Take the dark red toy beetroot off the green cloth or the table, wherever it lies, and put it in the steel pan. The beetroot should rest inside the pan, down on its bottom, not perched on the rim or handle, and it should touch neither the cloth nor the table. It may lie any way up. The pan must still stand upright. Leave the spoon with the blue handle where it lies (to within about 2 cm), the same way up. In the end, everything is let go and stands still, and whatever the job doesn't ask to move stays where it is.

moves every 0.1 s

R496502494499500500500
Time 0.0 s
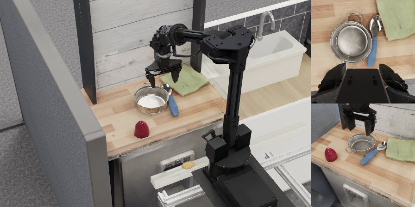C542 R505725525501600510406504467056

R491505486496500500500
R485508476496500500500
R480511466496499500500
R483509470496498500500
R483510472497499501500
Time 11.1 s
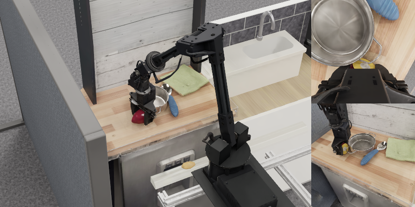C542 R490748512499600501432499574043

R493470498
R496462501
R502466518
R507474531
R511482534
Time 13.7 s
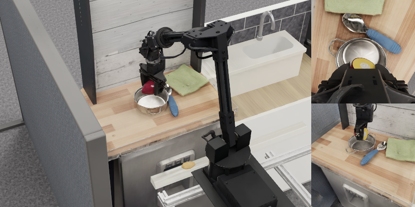C542 R497737530499600501432499573043

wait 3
R498508500
R497516499
R498514498
R499514497
R499514498
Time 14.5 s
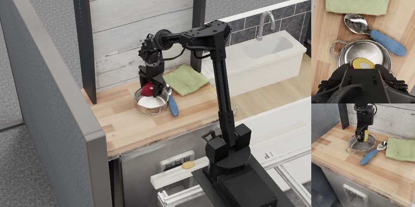C542 R496740531499600502432498573043

R500515498
R500513497
R501512496
R501511496
R501511496
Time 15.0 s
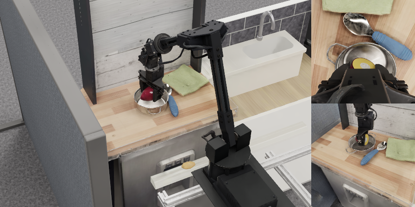C542 R496744531499600502432497573043

R500512496
R501510496
R500507496
R500504497
R500504496
R500503497
R500503497
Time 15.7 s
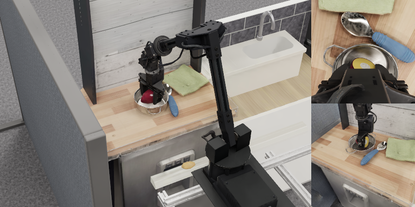C542 R496746531499600502432498573043

R500503497
R500502498
hold
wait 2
R500500499500500499514
R500500500500500500508
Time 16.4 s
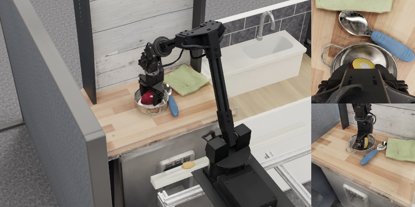C542 R496747531499600502432498573043

R500500499500499500507
hold
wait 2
R499492501
R499484502
R498470502
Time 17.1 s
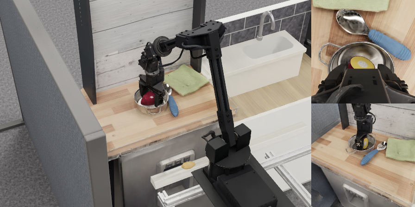C542 R497745529501600499432501573051

R499459502
R497461505
R497469505
R499483503
R499491503
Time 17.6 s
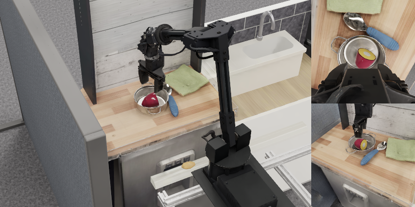C542 R497733529500600499432500573051

R500495503
R500495503
R500495503
R500495503
R500497502
R500498501
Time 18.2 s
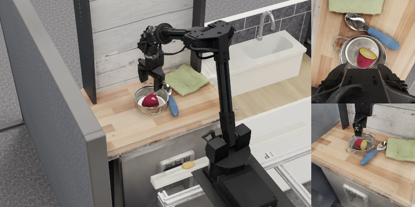C542 R496733530500600500432500573051

hold
hold
hold
hold
hold
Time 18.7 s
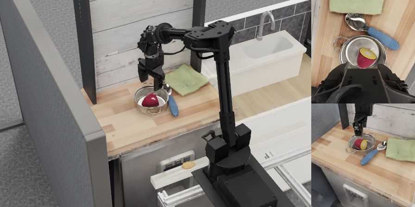C542 R496732530500600500432499573051

hold
hold
hold
hold
hold
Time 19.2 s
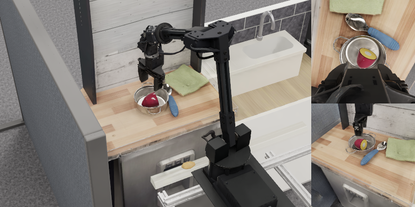C542 R496732530500600500432499573051

hold
hold
hold
hold
hold
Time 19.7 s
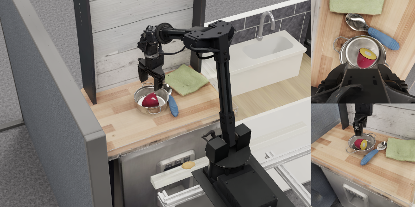C542 R496732530500600500432499573051

done
